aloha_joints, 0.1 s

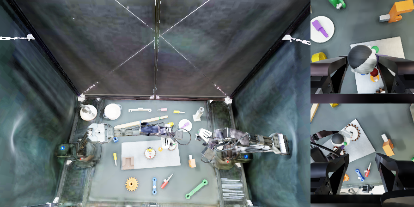R joints -5 -43 29 -1 82 -66, 20 -261 269, 6 35 -93, -46 -82 -34, 46. L joints 9 29 -17 -8 50 15, 64 -115 121, -3 -48 -88, -100 8 -1, 43. Camera -232 12 1256, 45 -1 -90, 1 -100 2
[0.155, 0.509, -0.290, -0.132, 0.865, 0.269, 0.71, -0.093, -0.751, 0.504, -0.018, 1.436, -1.158, 0.75]

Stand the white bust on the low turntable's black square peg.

[0.149, 0.518, -0.272, -0.125, 0.844, 0.255, 0.66, -0.093, -0.751, 0.504, -0.018, 1.436, -1.158, 0.77]
